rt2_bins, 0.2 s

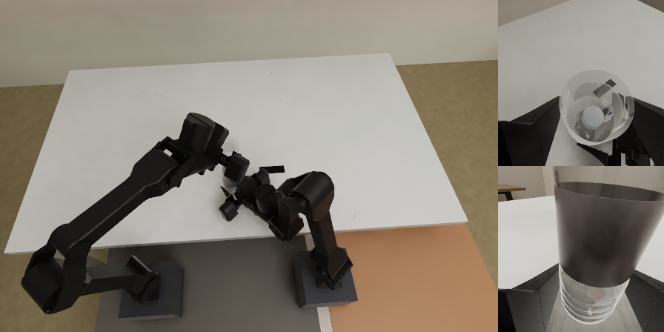R 287 9 43, 72 65 -24, 67 -74 0, 54. L 289 5 227, 59 -47 -66, -62 -79 0, 61. Camera -133 -32 856, 51 -2 -86, -7 -100 -1

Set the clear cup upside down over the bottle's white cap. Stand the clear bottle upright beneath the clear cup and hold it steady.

0 128 128 128 128 128 128 117 128 129 108 128 128 128 96
